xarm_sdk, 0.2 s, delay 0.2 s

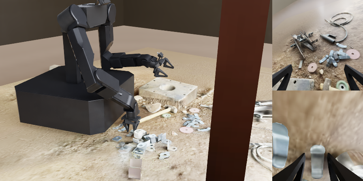R 311 -114 14, 1 1 -100, 100 -5 1, 41. L 439 229 306, 93 -1 -36, -14 -94 -32, 99. Camera 937 -1648 878, -34 88 -34, 93 36 0
right.set_servo_cartesian([310.7, -113.6, 14.0, 179.6, -0.8, 87.3])
right.set_gripper_position(352)
left.set_servo_cartesian([439.3, 229.2, 305.8, -138.1, -61.4, -46.5])
left.set_gripper_position(843)

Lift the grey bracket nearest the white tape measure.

right.set_servo_cartesian([310.9, -115.9, 14.9, 179.7, -0.7, 87.1])
right.set_gripper_position(0)
